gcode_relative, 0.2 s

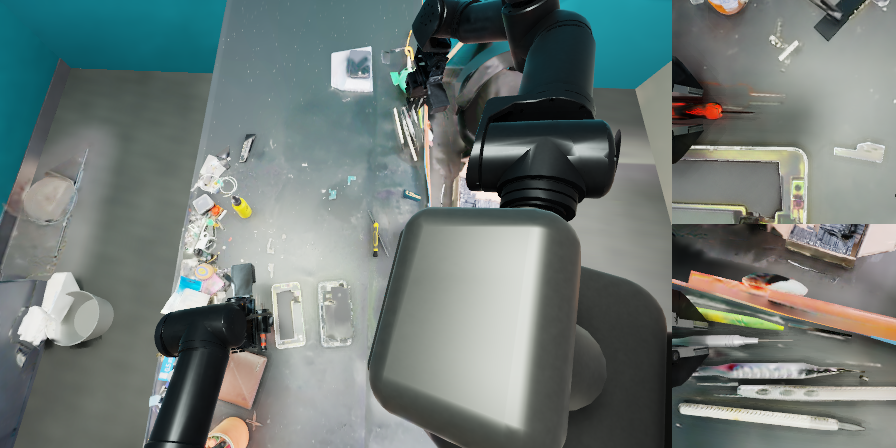R 142 -677 24, 0 -1 -100, 87 50 0, 14. L 362 83 25, 0 0 -100, -91 -42 0, 22. Camera 178 26 897, 9 -28 -96, -95 -30 0

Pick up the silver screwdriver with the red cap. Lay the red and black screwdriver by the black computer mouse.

T1 G91 G1 X0.3 Y-0.4 Z-5.7 A0.0 B0.0 C0.0 S12.6
T2 G91 G1 X-0.2 Y0.5 Z-4.3 A0.0 B0.0 C0.0 S21.2
